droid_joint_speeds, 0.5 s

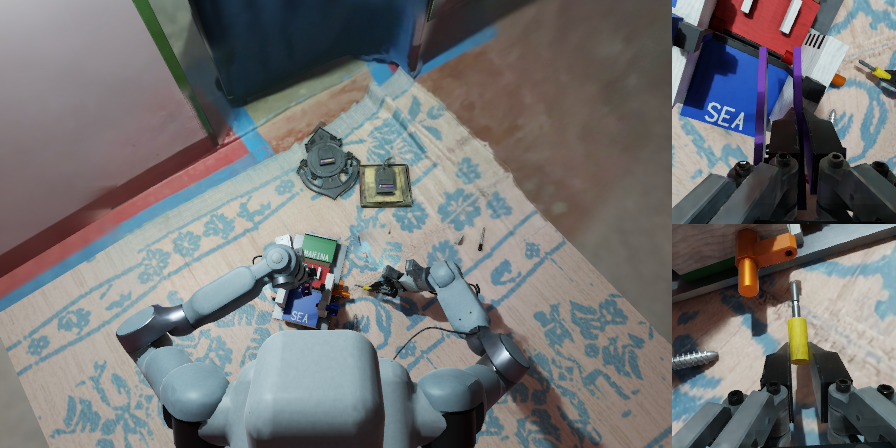R joints -46 56 -14 55 14 1 -59, 363 -140 47, 1 73 -68, 92 -27 -27, 12. L joints 31 -51 31 -110 -135 19 -79, 347 61 227, 6 -19 -98, 21 -96 20, 5. Camera 48 -24 1555, 35 0 -94, 0 -100 0

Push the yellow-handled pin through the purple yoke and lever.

[0.09, 0.09, -0.05, -0.08, -0.04, -0.01, -0.05, 1.00, -0.32, -0.35, 0.36, 0.26, 0.06, 0.19, -0.01, 1.00]
